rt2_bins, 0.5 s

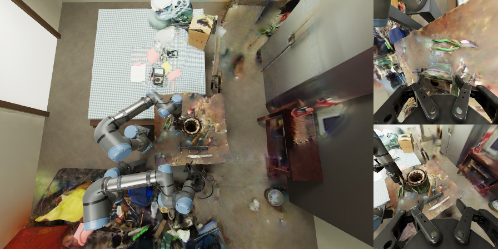R 595 156 423, 9 61 -78, 99 -14 0, 87. L 321 416 163, 5 -37 -93, -13 92 -37, 84. Camera 480 245 1391, -5 14 -99, 94 35 0

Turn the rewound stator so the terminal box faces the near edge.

0 128 128 128 128 128 128 0 132 124 127 126 129 128 13
